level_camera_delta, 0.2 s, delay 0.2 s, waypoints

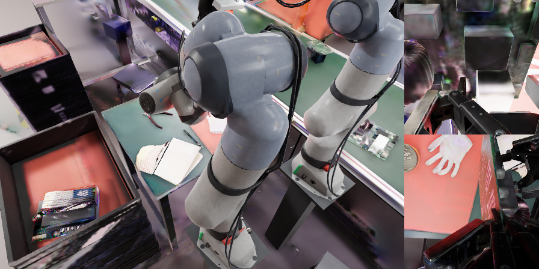R 3 554 935, -16 97 -19, -67 -25 -70, 4. L -19 705 858, 43 45 78, 42 67 -61, 76. Camera 940, 0 76 65, 100 0 0

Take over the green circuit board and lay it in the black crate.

R500499500500500499496 L503511517502500501499
